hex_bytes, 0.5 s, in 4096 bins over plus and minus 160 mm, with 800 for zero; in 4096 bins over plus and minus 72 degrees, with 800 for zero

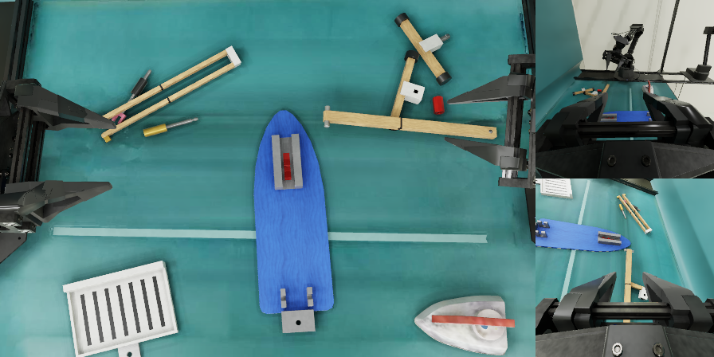R 227 623 249, -82 52 23, 5 -33 94, 36. L -181 510 169, 100 0 1, 1 -5 -100, 56. Camera 799, -1 96 27, 100 1 0

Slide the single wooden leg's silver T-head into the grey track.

3B393B9D79246489165DD800800800800800800000
